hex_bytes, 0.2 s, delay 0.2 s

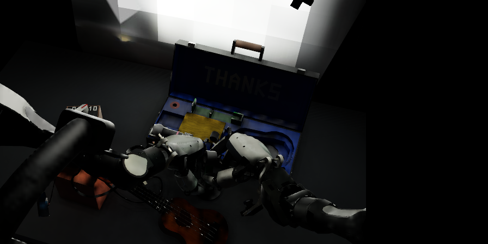R 55 857 565, -99 16 7, 7 0 100, 15, tips -48 -92 64, -48 -50 68, -30 -74 2, -42 -74 -12, -52 -71 -29. L 48 922 571, 59 74 -31, 35 11 93, 20, tips 11 -93 77, 12 -46 78, 18 -73 14, 36 -72 6, 55 -70 -2. Camera 938, 0 77 64, 100 0 0

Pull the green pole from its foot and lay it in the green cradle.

8147FD7E6800800800FFF8008008008008008008008008008008008008008008008008008007F27FD806D1F800800800800800800800800800800800800800800800
